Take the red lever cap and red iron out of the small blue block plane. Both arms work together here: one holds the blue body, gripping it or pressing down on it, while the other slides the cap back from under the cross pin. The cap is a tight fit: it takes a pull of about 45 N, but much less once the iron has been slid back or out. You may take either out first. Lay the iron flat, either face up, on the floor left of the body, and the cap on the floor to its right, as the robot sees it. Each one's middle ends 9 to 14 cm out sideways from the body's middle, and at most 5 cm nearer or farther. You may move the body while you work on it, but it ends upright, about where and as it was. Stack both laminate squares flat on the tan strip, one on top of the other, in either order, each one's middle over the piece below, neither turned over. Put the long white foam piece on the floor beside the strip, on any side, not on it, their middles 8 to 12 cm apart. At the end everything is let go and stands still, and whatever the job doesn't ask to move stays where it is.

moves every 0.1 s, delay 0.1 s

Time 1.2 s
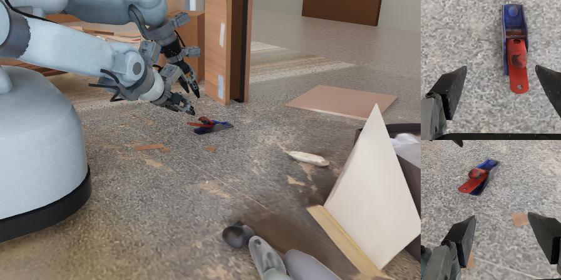C523 R485594518541560569586500449056e411515393 L491598564536592518550497414071e374521564

R492514524500494500500 L539522506497498511500e571480512
R493510518500496500500 L525517507498498508500e551481510
R495507514500497500500 L518511509500499505500
R495504508e511502501 L507507504500500503500
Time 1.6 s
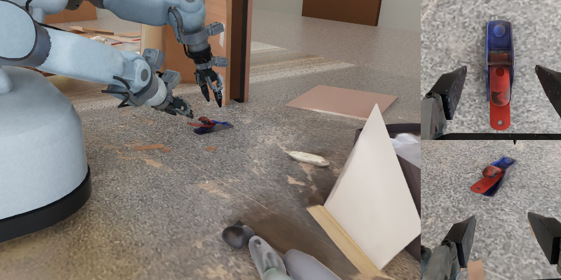C523 R484599526536560571589500455056e416519398 L505605564524596514553499415071e399516567

R497501504e509500498 L501503501
hold
R498500501
R498500501
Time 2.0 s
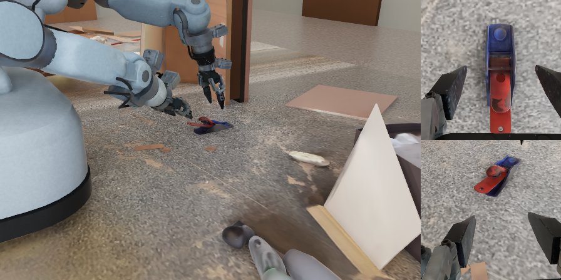C523 R483600527535560572590500456056e418520398 L506606565522597514553500415071e402515566

hold
hold
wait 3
L504514502
L508527503
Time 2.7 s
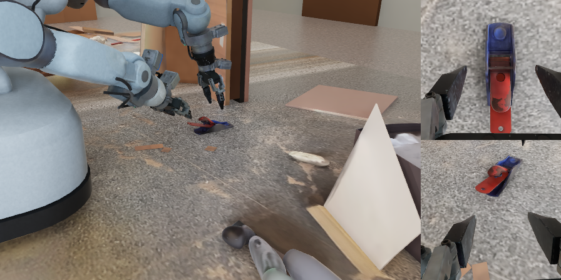C523 R482600528535560572590500456056e418520398 L507607565522597514552500415071e403514566

L507535505
L507536506e526487499
Re508500497 L504529507e524486502
Re509499497 L503520510
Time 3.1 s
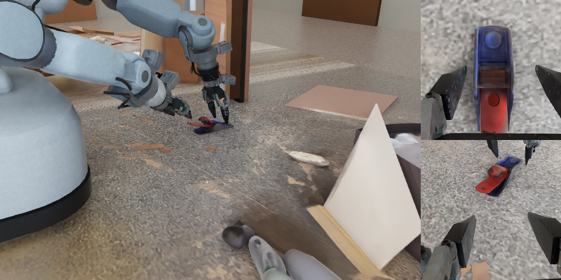C523 R482600527535560572590500456056e419520398 L510620565523597512553498415071e410512565

L502510506501500501460
L500504502500500501460
L500500501500500500460
L501500500500500500460
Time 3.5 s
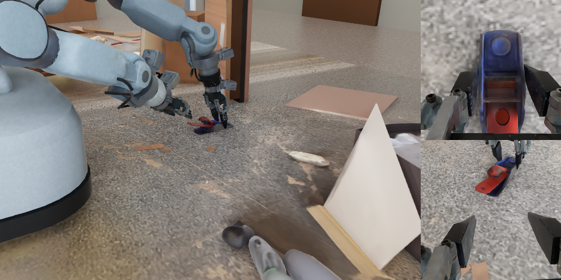C523 R483600528535560572590500456056e420520397 L511624567522597513552500415045e414510564

L501499500500500500460
L501500500500500500460
R502504504 L499494500500497500490
R504509507 L496489500500493500490
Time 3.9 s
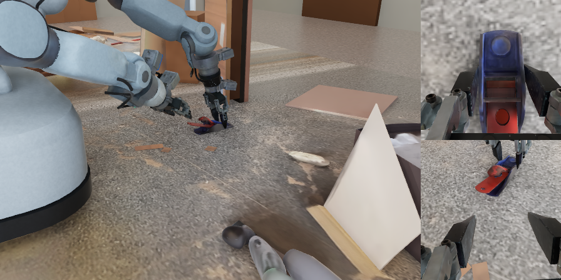C523 R483600528535560572590500456056e421520398 L510624567521597513553500415045e414510564

R504512509 L493490499500485499490
R503512509 L491493498500478498490e493504500
R503512509 L487497496499476499490e494504498
R503512509e513505508 L487497499501477500490
